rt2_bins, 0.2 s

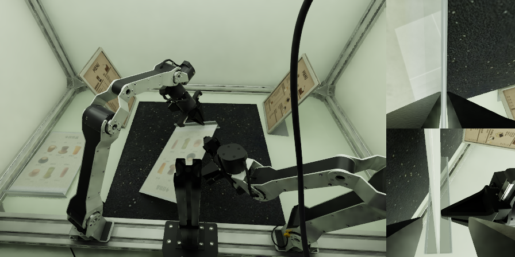R 258 -46 152, 86 40 -31, 7 51 85, 39. L 364 -22 136, -10 -57 -82, 92 -36 14, 4. Camera -158 -11 684, 67 3 -74, 5 -100 0

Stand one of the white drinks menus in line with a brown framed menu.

0 139 132 123 128 128 128 179 128 128 128 128 128 128 255
